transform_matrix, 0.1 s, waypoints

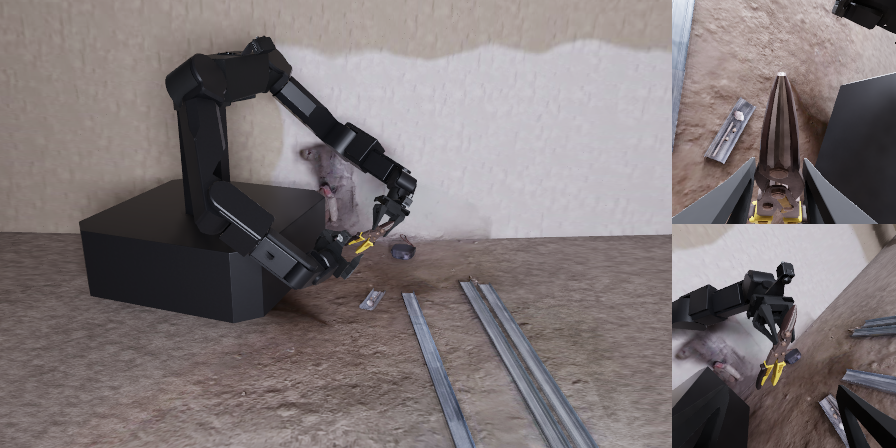R 402 -128 246, 28 96 7, 79 -19 -58, 83. L 434 68 226, -23 -65 -73, -74 -37 56, 37. Camera 904 -1604 878, -32 88 -34, 94 34 0
right matrix: 0.537 0.794 0.284 0.402 -0.217 -0.195 0.957 -0.128 0.815 -0.575 0.067 0.246; gripper: 0.083
left matrix: 0.629 -0.742 -0.233 0.434 -0.671 -0.366 -0.645 0.068 0.393 0.562 -0.728 0.226; gripper: 0.037

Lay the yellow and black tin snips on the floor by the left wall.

right matrix: 0.547 0.786 0.288 0.400 -0.141 -0.253 0.957 -0.152 0.825 -0.565 -0.027 0.247; gripper: 0.088
left matrix: 0.705 -0.682 -0.195 0.421 -0.675 -0.559 -0.482 0.130 0.220 0.472 -0.854 0.191; gripper: 0.000
